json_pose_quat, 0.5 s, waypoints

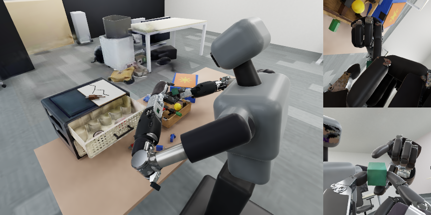R 330 -2 248, -42 68 60, 71 66 -25, 28, tips 23 21 161, 9 60 150, -2 34 79, -16 33 80, -26 24 71. L 330 -1 250, 0 -92 -39, 56 -32 76, 56, tips -23 2 164, -11 73 149, 2 34 81, 17 33 81, 27 23 72. Camera -56 613 679, 49 -64 -59, -80 -61 0
{"right": {"position": [0.330, -0.002, 0.248], "rotation": [0.841, -0.277, -0.349, -0.307], "gripper": 0.028, "thumb": [0.023, 0.021, 0.161], "index": [0.009, 0.060, 0.150], "middle": [-0.002, 0.034, 0.079], "ring": [-0.016, 0.033, 0.080], "little": [-0.026, 0.024, 0.071]}, "left": {"position": [0.330, -0.001, 0.250], "rotation": [0.527, 0.797, 0.245, -0.164], "gripper": 0.056, "thumb": [-0.023, 0.002, 0.164], "index": [-0.011, 0.073, 0.149], "middle": [0.002, 0.034, 0.081], "ring": [0.017, 0.033, 0.081], "little": [0.027, 0.023, 0.072]}}

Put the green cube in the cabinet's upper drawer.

{"right": {"gripper": 0.000, "index": [0.009, 0.059, 0.150]}, "left": {"position": [0.331, -0.002, 0.250], "rotation": [0.527, 0.797, 0.246, -0.163], "gripper": 0.000, "thumb": [-0.023, 0.020, 0.162], "index": [-0.010, 0.059, 0.148]}}
